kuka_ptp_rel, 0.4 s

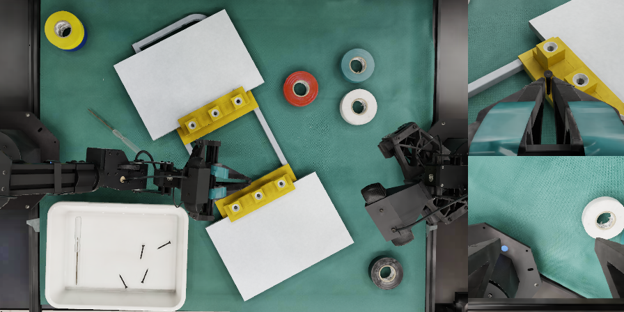R joints -1 -32 36 0 81 -35, 1 -267 220, -1 6 -100, 83 56 2, 70. L joints -4 17 44 0 -38 1, -32 -16 85, -6 -92 -39, -100 8 -2, 5. Camera 33 20 884, -2 -2 -100, 2 -100 2

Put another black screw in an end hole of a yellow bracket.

R: GRIP(69.7)
L: PTP_REL {A1 -0.36, A2 1.99, A3 -1.32, A4 -0.94, A5 -0.67, A6 0.88}
L: GRIP(0.0)
